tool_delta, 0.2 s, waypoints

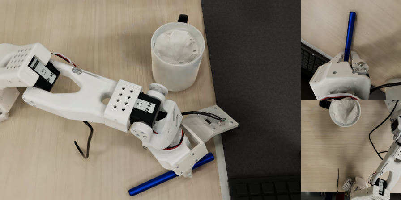R 41 515 158, 31 94 -13, -52 28 81, 13. Camera 528, 0 89 46, 100 0 0

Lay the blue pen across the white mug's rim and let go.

R504499497500500500487
